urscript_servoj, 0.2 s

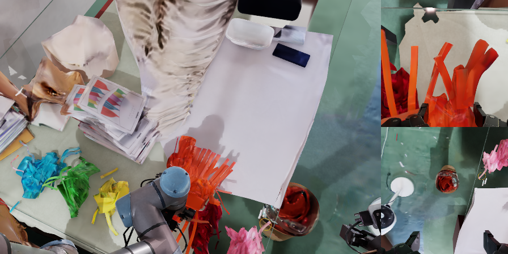R joints 44 -127 110 -94 -70 -41, 373 -344 425, 50 -2 -87, 1 100 -1, 88. L joints 47 -97 130 -120 -88 -34, 362 141 99, -1 7 -100, 14 99 7, 66. Camera 87 -8 1255, 45 14 -88, 30 -95 0
servoj([0.7689, -2.2222, 1.9145, -1.6461, -1.2197, -0.7185]) # right
rq_move(0) # right
servoj([0.8269, -1.6946, 2.2764, -2.0912, -1.5293, -0.6002]) # left
rq_move(64) # left

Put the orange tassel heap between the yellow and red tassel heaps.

servoj([0.8114, -1.8965, 2.5181, -2.1290, -1.5324, -0.6494]) # left
rq_move(178) # left
